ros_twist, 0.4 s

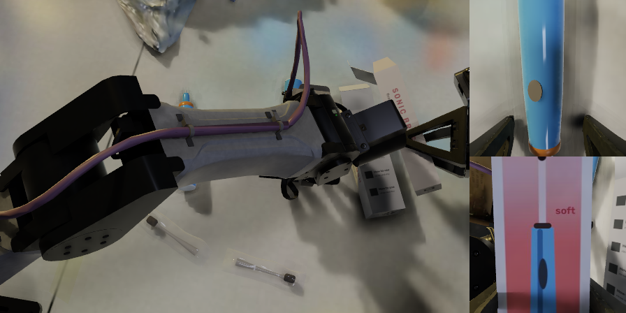R 291 -212 134, 3 91 -41, 20 -41 -89, 49. L 295 -80 14, 36 3 -93, 7 -100 -1, 52. Camera 8 11 724, 36 -1 -93, 15 -99 7

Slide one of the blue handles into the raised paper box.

right_twist: {linear: {x: 0.000, y: 0.000, z: 0.000}, angular: {x: 0.00, y: 0.00, z: 0.00}}
right_gripper: {position: 0.047}
left_twist: {linear: {x: -0.001, y: -0.001, z: 0.000}, angular: {x: 0.01, y: -0.01, z: 0.02}}
left_gripper: {position: 0.010}
